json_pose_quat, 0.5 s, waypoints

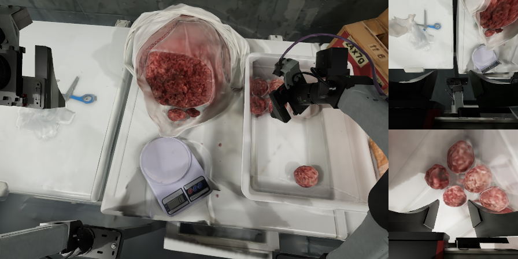R 462 -217 55, 35 44 -83, 77 -64 -2, 78. L 273 349 310, 47 -2 -88, -1 -100 2, 87. Camera 93 18 691, 37 5 -93, 13 -99 0
{"right": {"position": [0.462, -0.217, 0.055], "rotation": [0.130, -0.867, -0.403, -0.262], "gripper": 0.078}, "left": {"position": [0.273, 0.349, 0.310], "rotation": [0.011, 0.971, -0.002, 0.241], "gripper": 0.087}}

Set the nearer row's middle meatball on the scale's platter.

{"right": {"position": [0.468, -0.213, 0.032], "rotation": [0.123, -0.872, -0.393, -0.266]}}
